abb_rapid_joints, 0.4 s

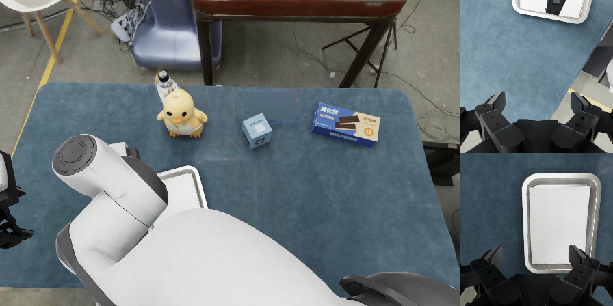R joints 44 13 8 -121 -4 134 -8, 354 203 169, 2 0 -100, 30 -95 1, 85. L joints 16 -42 9 -155 5 113 38, 293 394 303, 2 -2 -100, -88 -47 0, 85. Camera 197 -29 866, 40 1 -92, 4 -100 0
T_ROB_R: MoveAbsJ [43.6,13.3,8.4,-120.8,-3.8,134.5,-7.9], vmax, fine, tool0;
T_ROB_R: g_MoveTo 84.7;
T_ROB_L: MoveAbsJ [16.3,-42.3,9.5,-154.7,5.3,113.2,38.2], vmax, fine, tool0;
T_ROB_L: g_MoveTo 85.0;

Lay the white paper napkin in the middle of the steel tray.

T_ROB_R: MoveAbsJ [43.5,12.5,8.5,-121.6,-2.5,134.1,-9.5], vmax, fine, tool0;
T_ROB_R: g_MoveTo 84.6;
